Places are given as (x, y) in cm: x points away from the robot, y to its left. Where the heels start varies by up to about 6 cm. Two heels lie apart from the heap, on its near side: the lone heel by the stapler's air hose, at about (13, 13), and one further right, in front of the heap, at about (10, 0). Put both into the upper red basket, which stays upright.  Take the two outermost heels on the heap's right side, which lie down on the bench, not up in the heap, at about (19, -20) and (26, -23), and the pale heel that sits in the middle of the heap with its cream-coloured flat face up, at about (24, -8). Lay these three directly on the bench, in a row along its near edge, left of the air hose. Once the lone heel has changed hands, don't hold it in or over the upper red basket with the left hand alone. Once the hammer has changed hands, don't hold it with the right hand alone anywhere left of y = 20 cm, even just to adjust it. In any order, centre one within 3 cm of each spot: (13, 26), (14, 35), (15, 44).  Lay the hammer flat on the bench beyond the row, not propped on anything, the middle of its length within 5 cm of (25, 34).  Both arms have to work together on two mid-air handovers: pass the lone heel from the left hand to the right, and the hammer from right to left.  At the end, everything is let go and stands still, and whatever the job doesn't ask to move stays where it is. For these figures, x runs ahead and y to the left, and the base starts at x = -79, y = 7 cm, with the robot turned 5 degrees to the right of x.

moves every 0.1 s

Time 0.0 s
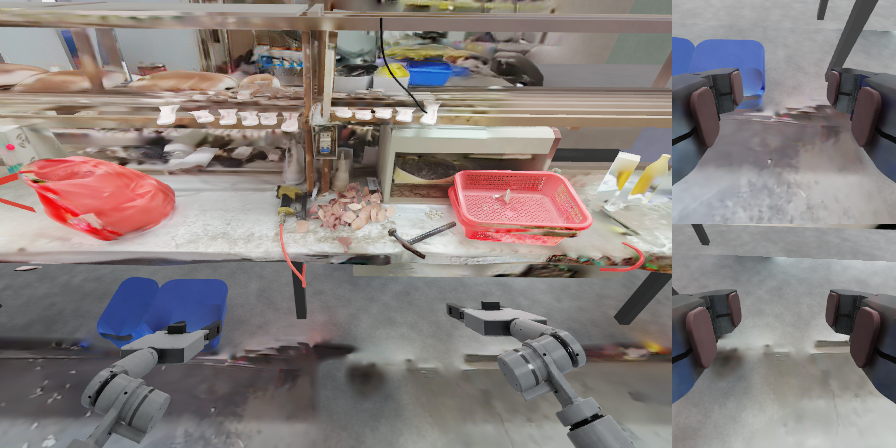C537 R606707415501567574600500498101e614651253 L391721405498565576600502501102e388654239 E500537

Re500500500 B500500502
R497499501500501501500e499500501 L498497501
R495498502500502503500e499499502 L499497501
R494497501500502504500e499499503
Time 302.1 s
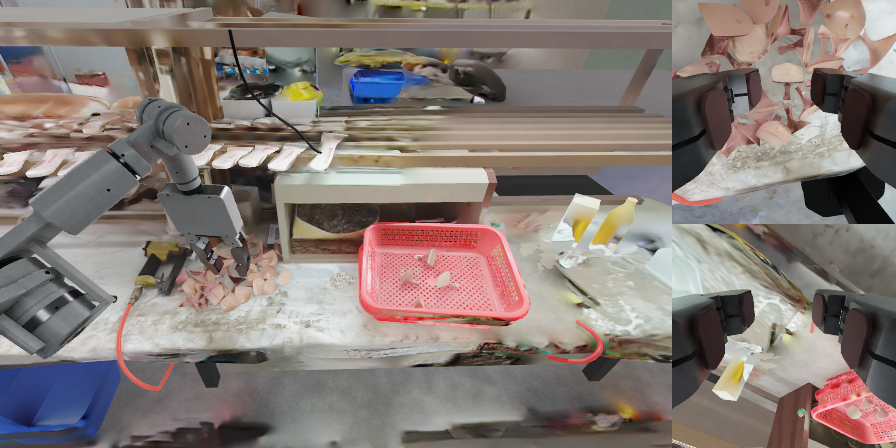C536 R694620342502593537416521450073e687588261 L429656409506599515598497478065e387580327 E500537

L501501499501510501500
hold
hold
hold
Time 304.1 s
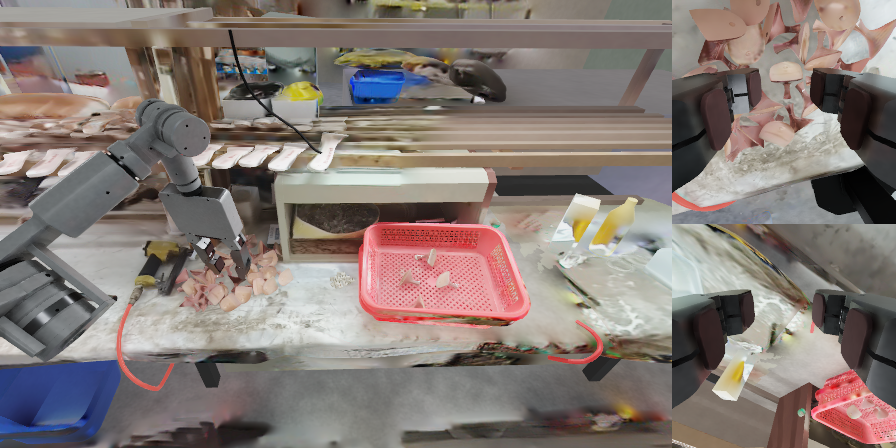C536 R694620342502593537416521450073e687588261 L429657408507599515596498473064e386581327 E500537

hold
hold
hold
hold
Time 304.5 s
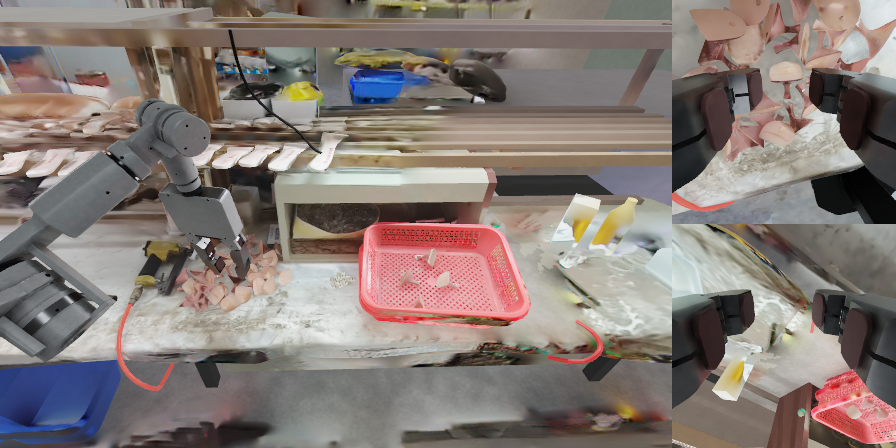C536 R694620342502593537416521450073e687588261 L429657408507599515596498473064e386581327 E500537

hold
hold
hold
hold
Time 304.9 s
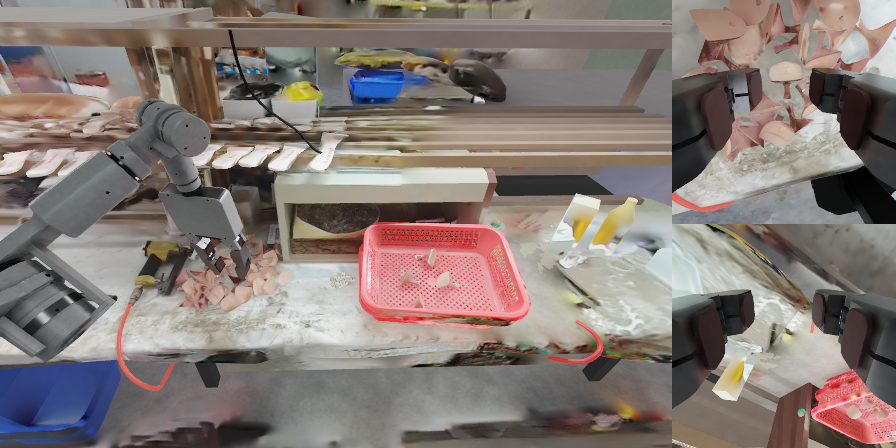C536 R694620342502593537416521450073e687588261 L429657408507599515596498473065e386581327 E500537

hold
hold
hold
hold
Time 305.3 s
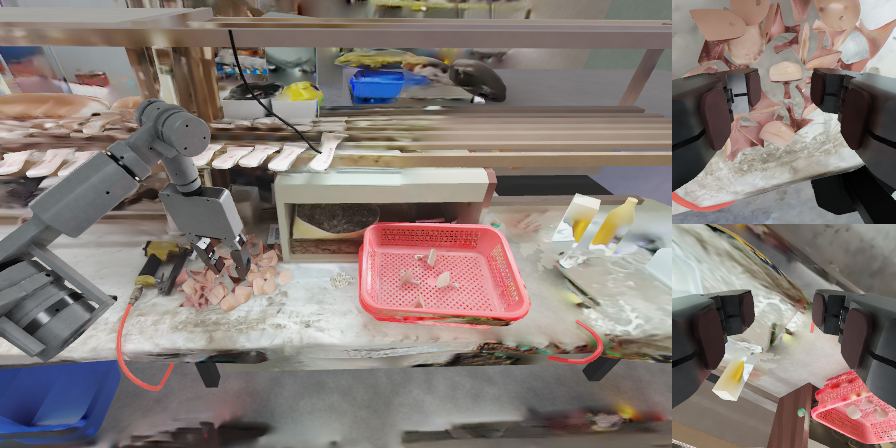C536 R694620342502593537416521450073e687588261 L429657408507599515596498473066e386581327 E500537

hold
hold
hold
hold
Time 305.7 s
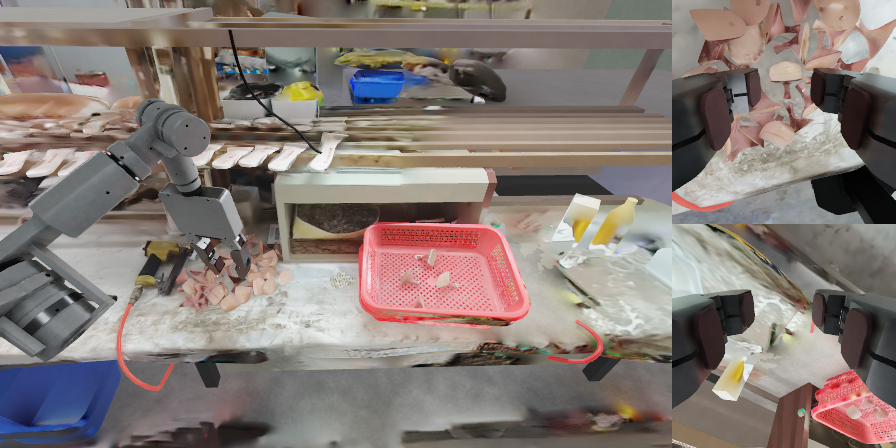C536 R694620342502593537416521450073e687588261 L429657408507599515596498473065e386581327 E500537

hold
hold
hold
hold
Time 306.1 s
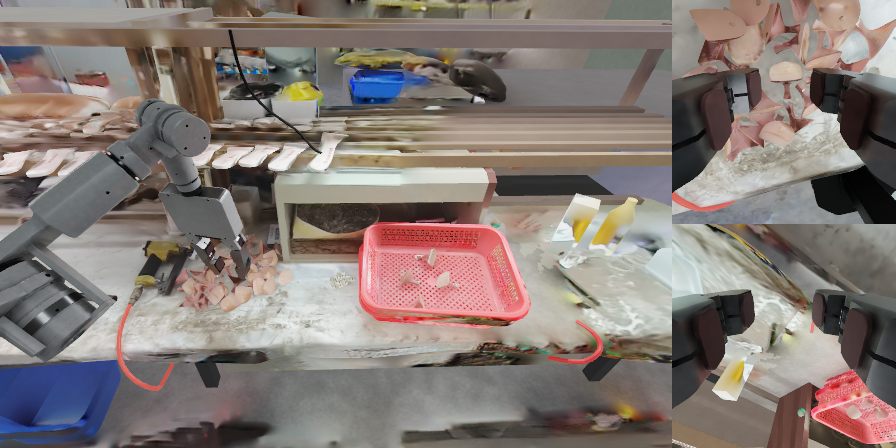C536 R694620342502593537416521450073e687588261 L429657408507599515596498473064e386581327 E500537

hold
hold
hold
hold
